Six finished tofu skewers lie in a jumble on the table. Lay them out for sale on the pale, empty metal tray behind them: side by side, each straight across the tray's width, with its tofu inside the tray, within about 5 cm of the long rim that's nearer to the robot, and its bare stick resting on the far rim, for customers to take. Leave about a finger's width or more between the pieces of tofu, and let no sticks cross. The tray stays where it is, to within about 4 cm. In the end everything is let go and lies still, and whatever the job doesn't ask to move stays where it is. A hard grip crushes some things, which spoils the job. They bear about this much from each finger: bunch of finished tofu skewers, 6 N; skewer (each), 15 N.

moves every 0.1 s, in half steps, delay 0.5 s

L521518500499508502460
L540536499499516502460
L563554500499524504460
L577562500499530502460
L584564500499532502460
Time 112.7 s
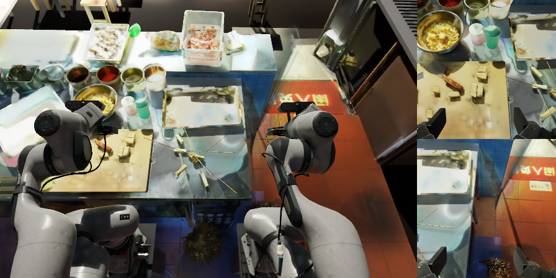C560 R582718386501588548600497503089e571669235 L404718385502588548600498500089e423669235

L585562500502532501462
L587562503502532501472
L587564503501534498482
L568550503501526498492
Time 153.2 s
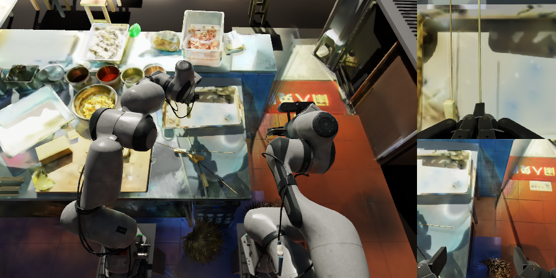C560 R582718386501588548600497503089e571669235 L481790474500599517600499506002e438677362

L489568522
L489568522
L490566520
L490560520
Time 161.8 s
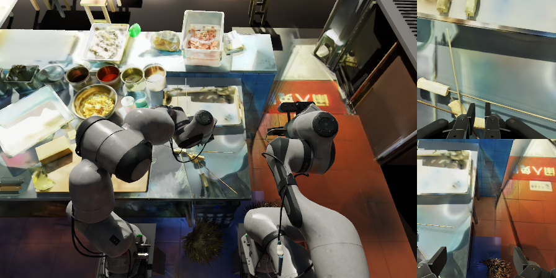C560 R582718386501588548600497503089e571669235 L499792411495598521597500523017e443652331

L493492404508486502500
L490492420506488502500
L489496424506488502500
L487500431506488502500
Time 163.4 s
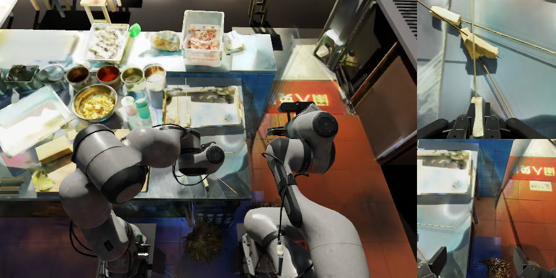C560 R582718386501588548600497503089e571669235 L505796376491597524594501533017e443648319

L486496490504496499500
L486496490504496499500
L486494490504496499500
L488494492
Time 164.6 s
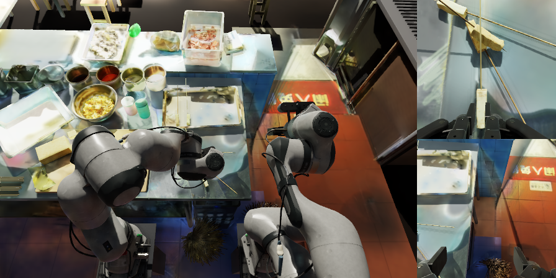C560 R582718386501588548600497503089e571669235 L504797372490596526593500536017e443647317

L502504501
L502504501
L502504501
L502504501
L502504501
L502504501
L502504501
L502504501
L502504501
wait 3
L503498503
L503498503
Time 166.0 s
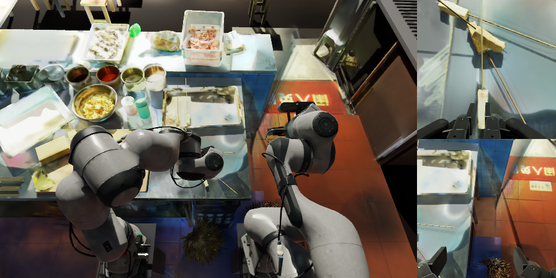C560 R582718386501588548600497503089e571669235 L503796372490596526593500536017e442647317

L496504522
L488510540
L482522555
L479530558
L480532553
L487534538
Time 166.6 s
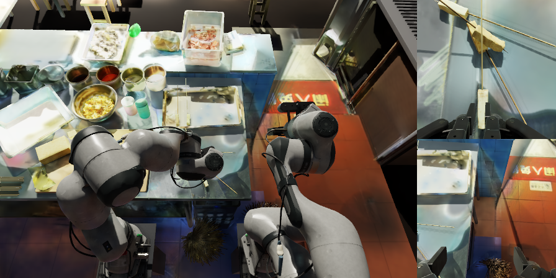C560 R582718386501588548600497503089e571669235 L504797372490596526593500535017e442647317

L494534527
L497530518
L500528515
L499520512
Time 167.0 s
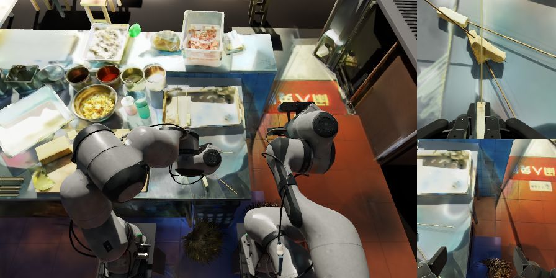C560 R582718386501588548600497503089e571669235 L501799378490596526593499537017e444648320

L499518510
L500516508
L500518506
L501518504
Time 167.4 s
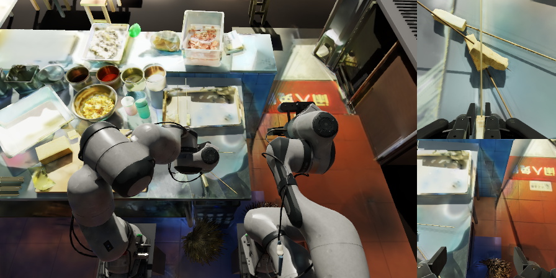C560 R582718386501588548600497503089e571669235 L500804382490596526593500536017e447650324

L501514504
L501508504
L503504505
L503500505
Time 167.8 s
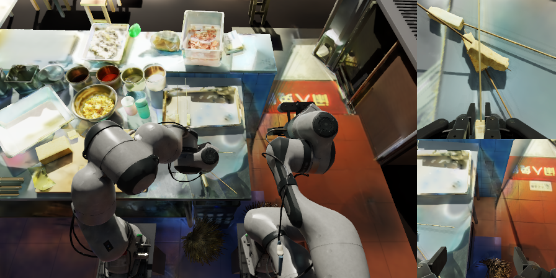C560 R582718386501588548600497503089e571669235 L500806383490596526594501535017e449652325

L501498504
hold
hold
hold
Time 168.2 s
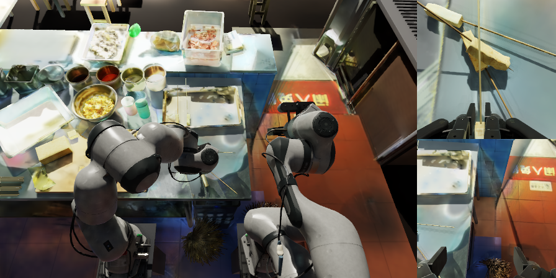C560 R582718386501588548600497503089e571669235 L500808383490596526594501535017e450653326

hold
hold
L500500500500500500489
L500500500500500500489
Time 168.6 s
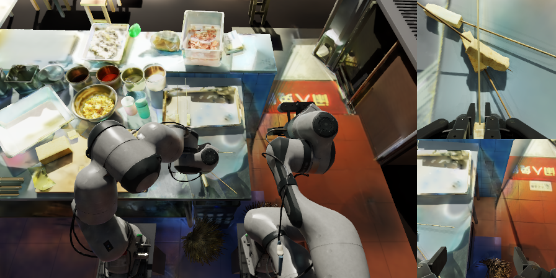C560 R582718386501588548600497503089e571669235 L500808383490596526594500535017e450653327

L500500500500500500493
hold
hold
hold
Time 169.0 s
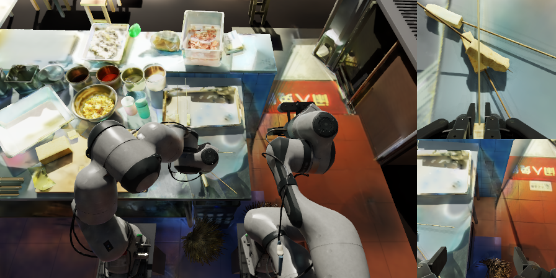C560 R582718386501588548600497503089e571669235 L500808383490596526593500535016e450653327

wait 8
L500500500500500500495
L500500500500500500495
hold
hold
hold
hold
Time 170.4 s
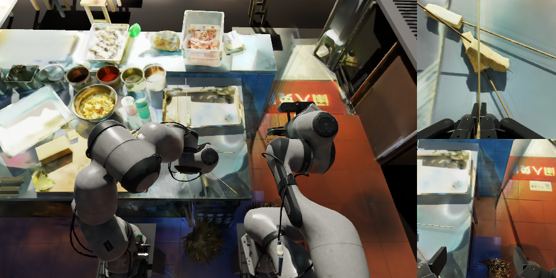C560 R582718386501588548600497503089e571669235 L500808383490596526593500535006e450653327

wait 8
L500474500
L500446500
L498402499
L495364496
L487334496
L479318494496502505498
L473358515494506505498
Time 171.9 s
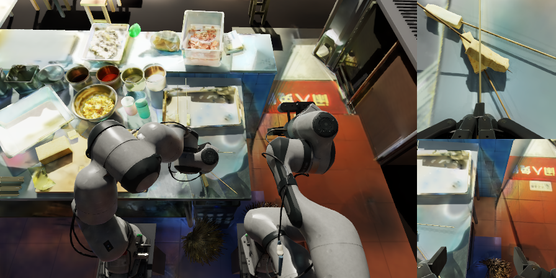C560 R582718386501588548600497503089e571669235 L500808384490596526593500536002e449653326

L469402535493510504498
L469446555491512503498
L475478543491508503498
L483496551490508505498
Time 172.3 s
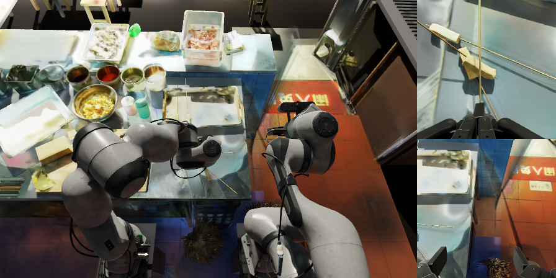C560 R582718386501588548600497503089e571669235 L503792387492596527593498537002e442648320

L491504560490510505498
L495508574489512503498
L496510563489510503498
L496512570489510503498
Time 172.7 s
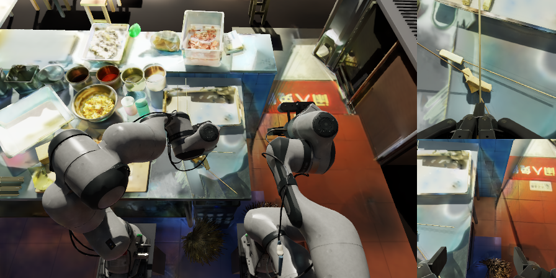C560 R582718386501588548600497503089e571669235 L500775396493596528594497533002e433644314

L499512575491512503498
L500510584491512502498
L503510568491510502498
L502510570489510501498
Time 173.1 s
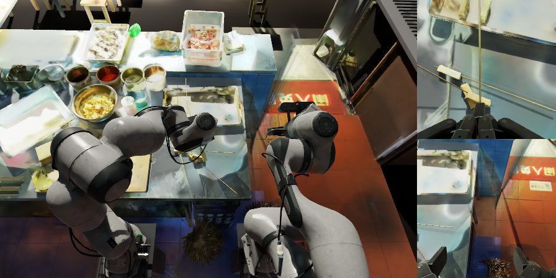C560 R582718386501588548600497503089e571669235 L498775405493596527595498530002e434645318

L503510574489512501498
L503510582489512501498
L501510567489510501498
L502510570489510501498
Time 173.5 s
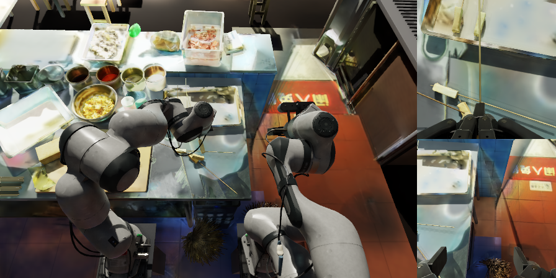C560 R582718386501588548600497503089e571669235 L497776417494596527596499526002e437647324

L504510572489512501498
L505508581487512500498
L506508564487512500498
L509510567487512500498
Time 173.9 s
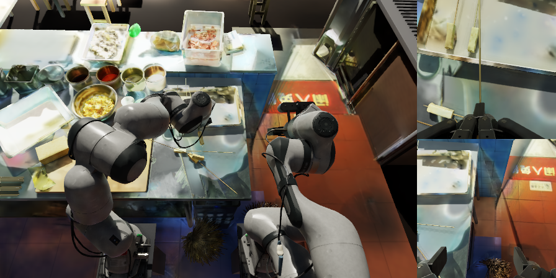C560 R582718386501588548600497503089e571669235 L496776429495596526597498523002e440651330

L511510568487512500498
L513510577487514500498
L515508563488512499498
L516512567488512499498
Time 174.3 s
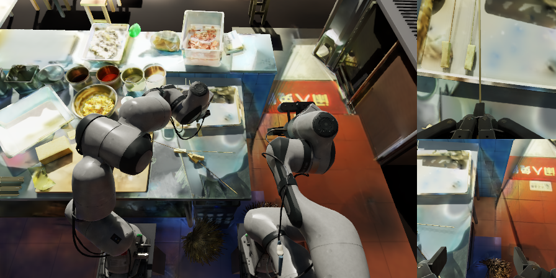C560 R582718386501588548600497503089e571669235 L494777442496597525598499519002e442655337

L516514572486512498498
L516516580486514498498
L519514564487512496498
L520534558488510497498
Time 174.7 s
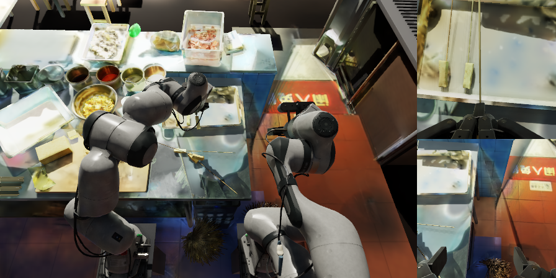C560 R582718386501588548600497503089e571669235 L493777453496597525599500515002e443661344

L522554552488510497498
L522570552488510497498
L524560538489510495498
L523564528489508495498
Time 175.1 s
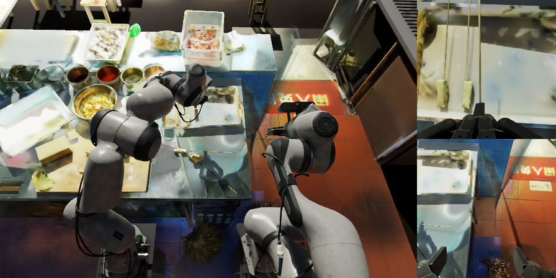C560 R582718386501588548600497503089e571669235 L491779467496597523599501511002e444669353

L524562518489508495498
L524558511489506495498
L525552507491506495498
L524542503492506493498
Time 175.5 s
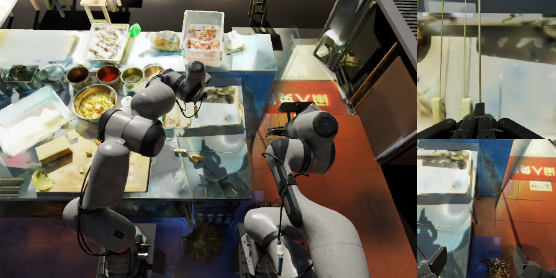C560 R582718386501588548600497503089e571669235 L491787475496597522600502509002e446678360

L525532501492506493498
L523526501493506494498
L523520501493506494498
L523520499493506494498
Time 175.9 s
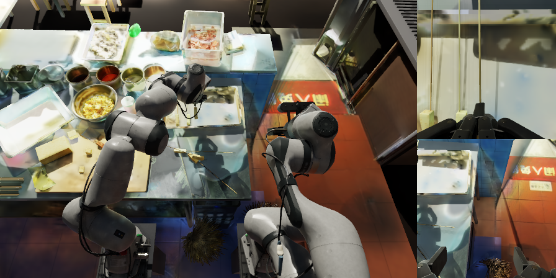C560 R582718386501588548600497503089e571669235 L490795479496598521600502508002e447685364

L523520499493506494498
L521520498493506494498
L521518498493506494498
L522512496493506494498
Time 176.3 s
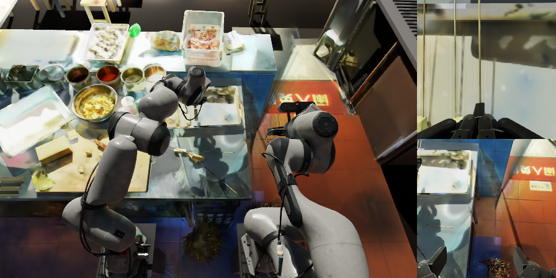C560 R582718386501588548600497503089e571669235 L491800480495598521600503509002e447690366

L522506496494506492498
L523502494494506492498
L523500494494506492498
L523500492493506494498
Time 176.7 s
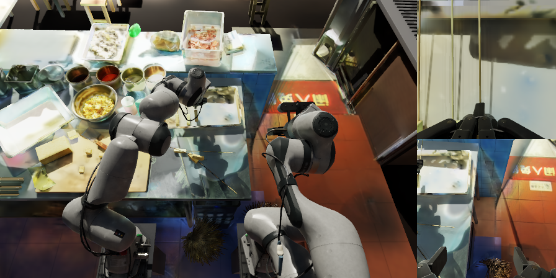C560 R582718386501588548600497503089e571669235 L491803480495598520600503509002e448692367

L523502492493506494498
L519502491495506494498
L511502493495504496498
L504500495
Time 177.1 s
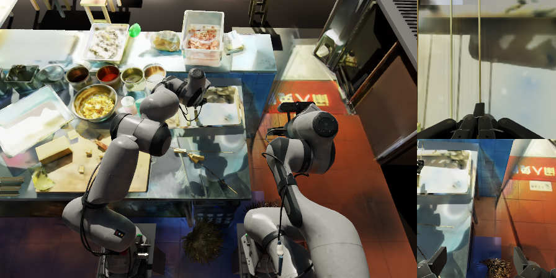C560 R582718386501588548600497503089e571669235 L491804481495598520600503509002e448693367

L499500496
L497498497
hold
hold
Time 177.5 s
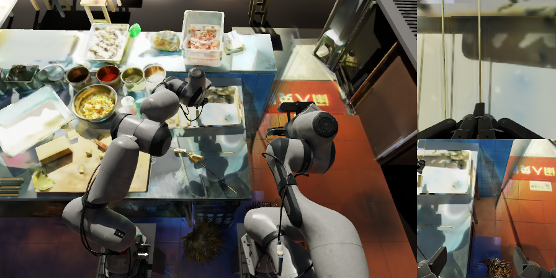C560 R582718386501588548600497503089e571669235 L493804481499598519600500506002e448694367

hold
hold
L499508502
L499518504
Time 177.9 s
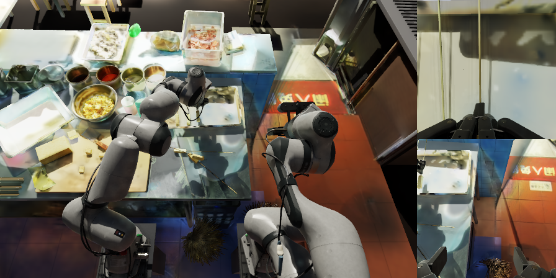C560 R582718386501588548600497503089e571669235 L494804480499598518600500506002e448694368

L498524506
L498530508
L500528508
L501524511
L503514511
L503508511
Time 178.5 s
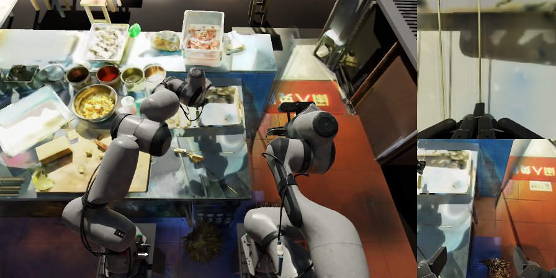C560 R582718386501588548600497503089e571669235 L493805480499599517600500506002e448695368

L503504509
L502502507
L502502507504500501515
L502502507502500501515
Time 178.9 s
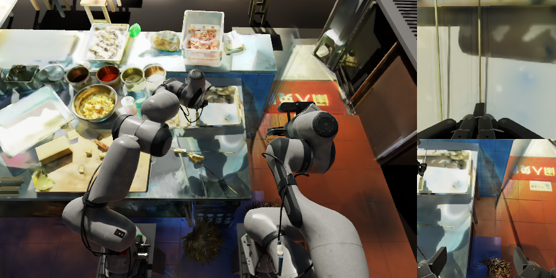C560 R582718386501588548600497503089e571669235 L493809480499599516600500506002e448697369

L503502505502500501512
L501502504
hold
hold
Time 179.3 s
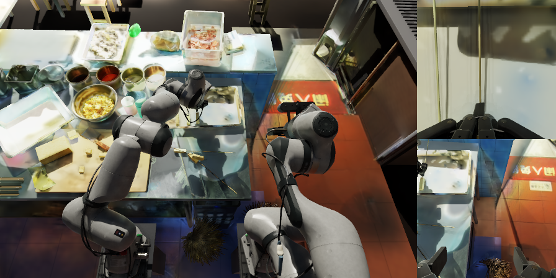C560 R582718386501588548600497503089e571669235 L493809480499599517600500506005e448698369

hold
hold
hold
hold
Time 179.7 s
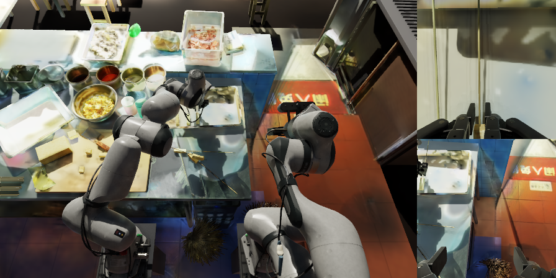C560 R582718386501588548600497503089e571669235 L493810481499599517600500506017e448699369

hold
L500472500
L500446500
R487510502500494500460 L492420491502502501500
R474518505499488502460 L482400478499504502500
R462526508499482502460 L473394463497506503500
R446538513499474504460 L453408434494510505500
R435544516499470504460 L434426412494514505500
R428550518498466506461 L421442395493516504500
R441540516500472506471 L430460404495514503500
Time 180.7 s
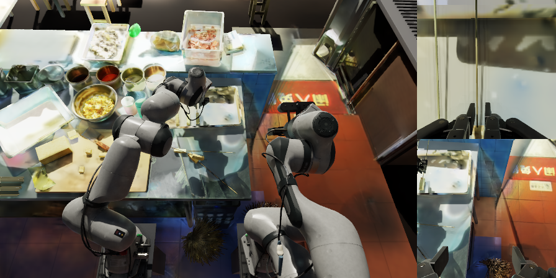C560 R582718386501588548600497504080e572669235 L494804483500598520600499506017e448697368

R439540515501472504481 L430468398496516501500
R437542517501470504491 L434472393498518501500
R428548518499466504500 L432472386498520499500
R437542515499472504500 L441474397498516499500
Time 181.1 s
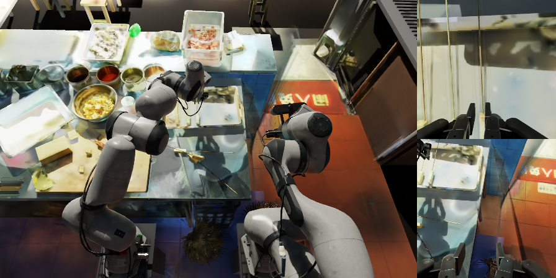C560 R575723387496589546599497514041e576668236 L492792481501598521600499501017e445686365

R437544517499470504500 L438470394498518499500
R434546518499470502500 L436468391498518499500
R428550518501466502500 L432468386500520500500
R439542515501472502500 L442472399500516500500
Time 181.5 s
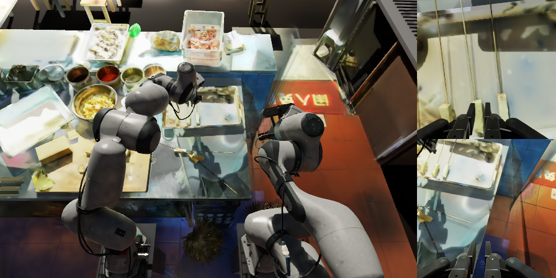C560 R567729389489589544596499527017e581665240 L483788472501598520600500494017e441674359

R437544515499472502500 L441472395500518500500
R435544516499470502500 L440472393498520499500
R428550518499468502500 L435470387499520498500
R439542515499472502500 L444474400499516498500
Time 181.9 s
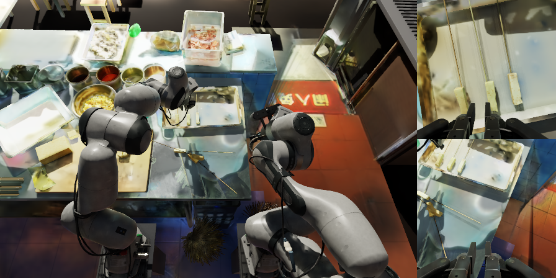C560 R558735390483590541591499541017e586660246 L475786463503598520599500486017e436665353

R439544515499472502500 L443472397501516498500
R437544517499470502500 L441472395501518498500
R429546521499468502500 L439470388501520498500
R440538520500474500500 L448474401501516498500
